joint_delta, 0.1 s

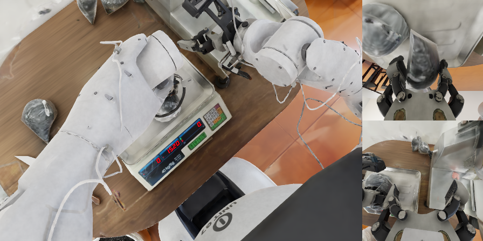R joints -66 -40 80 -136 -50 30 75, 457 -243 297, 82 12 -56, 17 -99 3, 120. L joints -26 -99 31 -69 -72 54 -44, 399 -78 175, 0 0 -100, -3 -100 0, 82. Camera 225 -1 875, 14 -12 -98, -65 -76 0

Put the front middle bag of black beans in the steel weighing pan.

L508496501506500499506460
